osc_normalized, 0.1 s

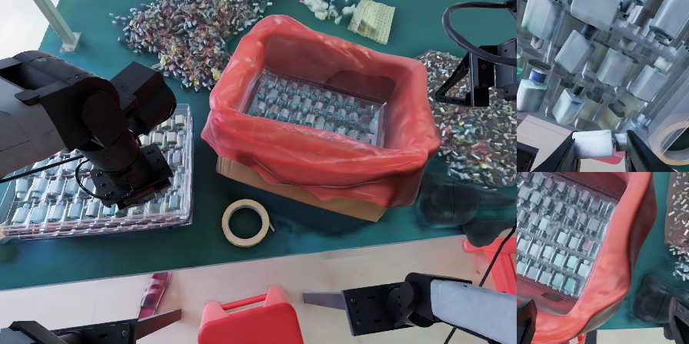R 280 -358 309, 47 -1 -88, -1 -100 1, 98. L 241 155 130, 0 4 -100, 45 -89 -4, 36. Camera 63 0 547, 44 -10 -89, -12 -99 6

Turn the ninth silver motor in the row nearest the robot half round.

[0.000, 0.000, 0.000, 0.000, 0.000, 0.000, -1.00, 0.001, 0.001, -0.013, -0.011, -0.005, 0.341, 0.39]
